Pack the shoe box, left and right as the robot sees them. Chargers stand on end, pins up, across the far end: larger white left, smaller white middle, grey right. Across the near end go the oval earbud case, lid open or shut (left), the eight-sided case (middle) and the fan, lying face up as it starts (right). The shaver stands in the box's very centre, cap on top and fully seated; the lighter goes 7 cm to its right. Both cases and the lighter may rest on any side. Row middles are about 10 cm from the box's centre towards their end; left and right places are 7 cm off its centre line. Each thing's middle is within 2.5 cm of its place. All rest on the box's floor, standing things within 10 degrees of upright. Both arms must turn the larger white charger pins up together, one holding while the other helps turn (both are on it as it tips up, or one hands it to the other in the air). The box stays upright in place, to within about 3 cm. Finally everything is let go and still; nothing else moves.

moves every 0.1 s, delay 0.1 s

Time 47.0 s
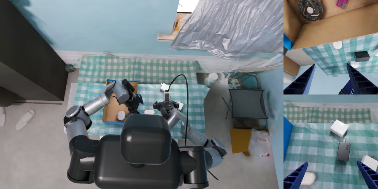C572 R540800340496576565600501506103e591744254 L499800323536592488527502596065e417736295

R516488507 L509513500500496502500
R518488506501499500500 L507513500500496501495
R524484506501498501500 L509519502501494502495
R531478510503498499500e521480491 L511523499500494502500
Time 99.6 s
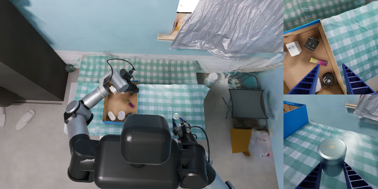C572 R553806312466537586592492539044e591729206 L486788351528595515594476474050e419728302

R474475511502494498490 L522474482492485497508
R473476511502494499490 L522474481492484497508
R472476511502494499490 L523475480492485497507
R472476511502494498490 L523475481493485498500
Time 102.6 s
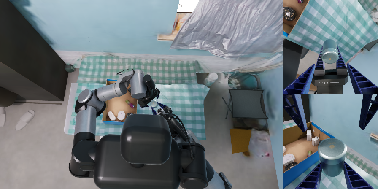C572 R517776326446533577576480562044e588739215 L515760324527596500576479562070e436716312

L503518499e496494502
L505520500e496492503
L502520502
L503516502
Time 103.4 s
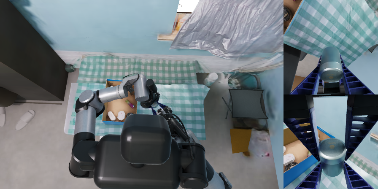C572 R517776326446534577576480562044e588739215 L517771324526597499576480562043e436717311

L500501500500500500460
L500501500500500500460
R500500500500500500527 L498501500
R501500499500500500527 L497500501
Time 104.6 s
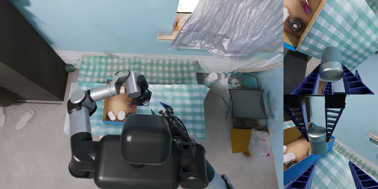C572 R519774323445533577576480562069e590736212 L501774328522597497579484559043e425715311

R503500495 L481508507499501501490
R504498493 L475512508499503501490
R505498492 L467516510498501502490
R503499496 L482509505
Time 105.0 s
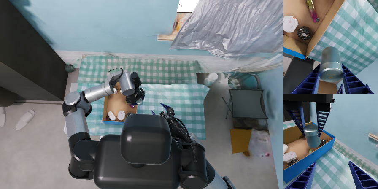C572 R521774321445533577576480562069e591733210 L491779331520598494582487556043e419716309

R504499495 L482510506499500502490
R505498493 L475515507499502502490e488497497
R506498491 L468519509498501503490e486498495
R504499494 L481511506
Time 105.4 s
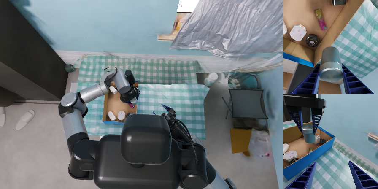C572 R522773318445533577576480562069e593730208 L482785333517598492583490554043e415716307

R504499494 L483512505498501501490
R505498493 L476518507498503501490
R506498492 L469523508498501503490
R503499495 L482514505
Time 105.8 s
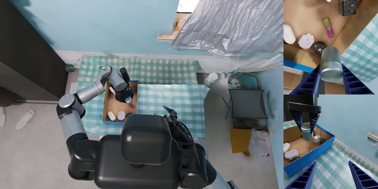C572 R524771316445533577576480562069e594726206 L473791336514598489585493552043e412717305

R503499494 L485516505499500501490
R505498492 L482523506499502501490
R506498491 L477530505498502503490
R504499495 L487518503
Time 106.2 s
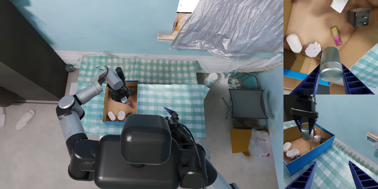C572 R526770313445533577576480562069e596723204 L466800338512599488587496549043e412719304

R504499494 L490519503499501502490
R506497492 L489527504498502502490
R506498492 L488527502498501502490
R508498492 L489525503
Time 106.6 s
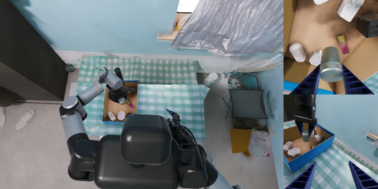C572 R527769311445533577576480562069e597719203 L462808339509599486588499547043e415722304

R511498491 L492526503499500501490
R514499492 L494524500
R515499494 L497520501
R516501496 L498516501e508511496
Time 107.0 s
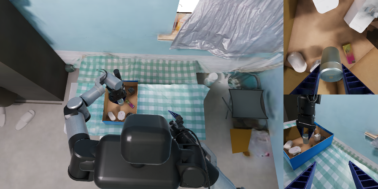C572 R532768308445532577576480562069e600711202 L460819340508598485588500547043e419726303

R517502497 L499513500e507510496
R517503498 L501509500
R517503499 L500508501
R511502500 L500503501500500499514
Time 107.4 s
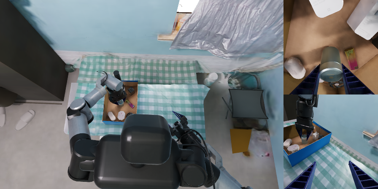C572 R539767307445532577576480562069e604705204 L459823340508598484588500547043e421728303

R505501500 L500499500500500500512
R503499502 L500495501500500500510
R503498503 L500492502
R503497504 L500479503
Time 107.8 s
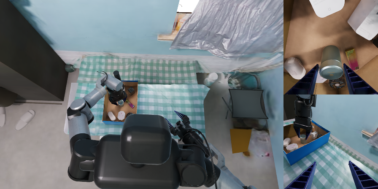C572 R540767308445533577576480562069e605703205 L459823339508598484589501546054e421728303

R503496505 L500467504
R504494507 L501462506
R505492508 L501462504
R505492508 L501464504
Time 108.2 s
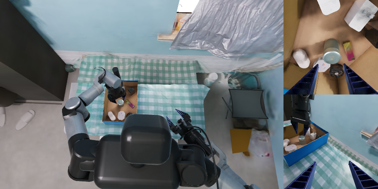C572 R542765310445533577576480562069e606702206 L458810340508598484588501547054e416724304

R504495505 L501474504
R504496504 L501479503
R504496505 L500480502
R503496505 L501480503
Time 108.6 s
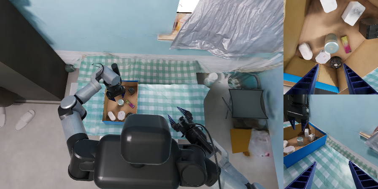C572 R544762313445533577576480562069e608700208 L458799341508598484589501547054e413719305

R503497504 L501483502
R502498503 L500487502
R502498502 L501489502
R502499502 L501491502
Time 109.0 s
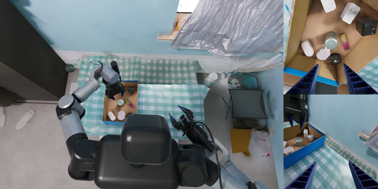C572 R544760315445533577576480562069e609699209 L458794341508598484589501546054e412716305

R502499501 L501492502
R502500501 L500492501
R501500501 L501492501
R501500501 L501492502e496490502
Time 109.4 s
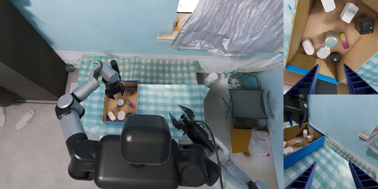C572 R545760315445533577576480562069e609698210 L458791342508598484589501546054e411715306

R501499501 L501494501e496489502
L499497501
hold
R501502499
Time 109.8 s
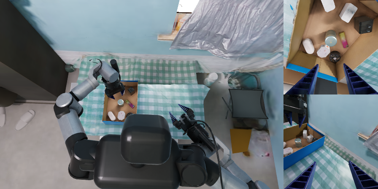C572 R545759316445532577576480562069e609698210 L458790342508598484589500546054e411713306

R501502500
hold
hold
hold
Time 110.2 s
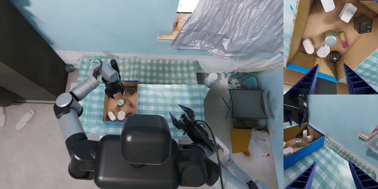C572 R545759316445533577576480562069e609698210 L458790342508598484589500546054e411713306

hold
hold
hold
hold
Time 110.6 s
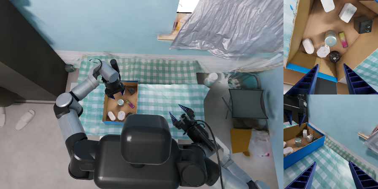C572 R545759316446533577576480562069e609698210 L458790342508598484589500546054e410713306

hold
hold
hold
hold
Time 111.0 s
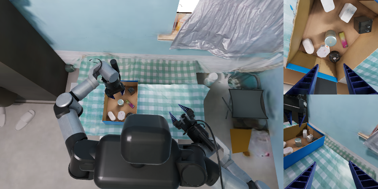C572 R545759316446533577576480562069e609698210 L458790342508598484589500546054e410713306

done
